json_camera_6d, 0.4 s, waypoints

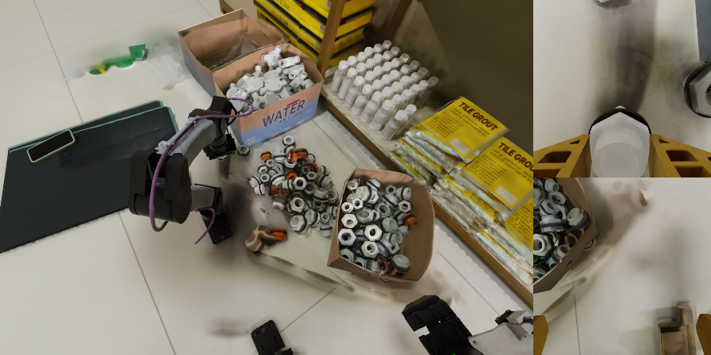R 294 268 389, 41 22 88, 47 78 -42, 93. L -158 -85 843, -7 23 97, 96 -25 13, 30. Camera 784, 1 -47 -89
{"right": {"position": [0.294, 0.268, 0.389], "rotation": [0.778, -0.590, -0.217, 0.472, 0.777, -0.417], "gripper": 0.093}, "left": {"position": [-0.158, -0.085, 0.843], "rotation": [-0.277, -0.940, 0.200, 0.958, -0.255, 0.130], "gripper": 0.030}}

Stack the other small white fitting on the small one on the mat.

{"right": {"position": [0.294, 0.268, 0.389], "rotation": [0.778, -0.589, -0.217, 0.472, 0.777, -0.416], "gripper": 0.093}, "left": {"position": [-0.311, -0.135, 0.815], "rotation": [-0.212, -0.942, 0.260, 0.975, -0.188, 0.114], "gripper": 0.024}}
